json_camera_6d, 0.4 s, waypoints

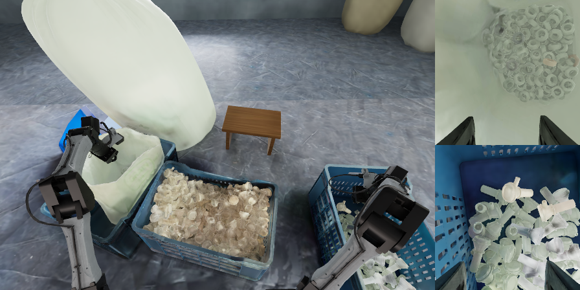R 611 226 888, 18 35 92, 97 8 -23, 57. L -497 51 964, -7 35 93, 85 51 -12, 48. Camera 1156, -1 -67 -74
{"right": {"position": [0.611, 0.226, 0.888], "rotation": [0.157, -0.932, 0.328, 0.970, 0.085, -0.226], "gripper": 0.057}, "left": {"position": [-0.497, 0.051, 0.964], "rotation": [0.517, -0.788, 0.333, 0.853, 0.508, -0.123], "gripper": 0.048}}

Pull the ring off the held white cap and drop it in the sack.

{"right": {"position": [0.599, 0.202, 0.870], "rotation": [0.157, -0.946, 0.282, 0.971, 0.095, -0.221], "gripper": 0.059}, "left": {"position": [-0.491, 0.032, 0.942], "rotation": [0.548, -0.784, 0.292, 0.834, 0.538, -0.123], "gripper": 0.049}}
